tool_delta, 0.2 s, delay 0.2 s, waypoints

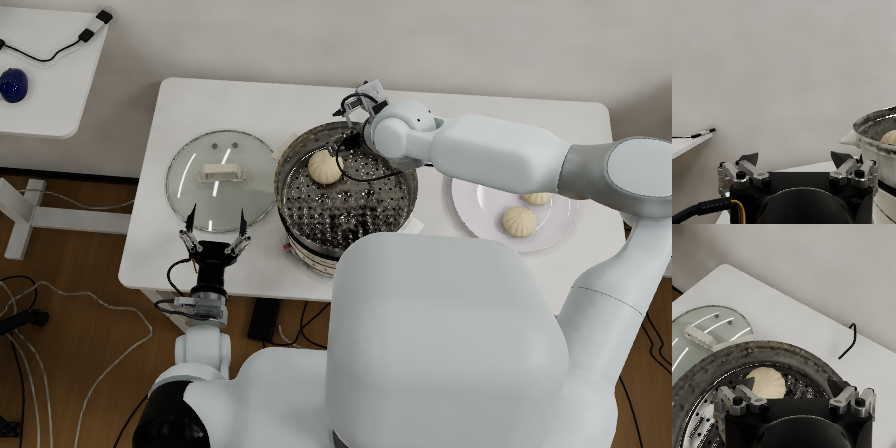R 30 1037 634, -28 83 48, 87 0 50, 89. L -229 1081 494, 2 5 100, 98 19 -3, 90. Camera 1309, 0 92 39, 100 0 0

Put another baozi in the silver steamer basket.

R485535493502501497501
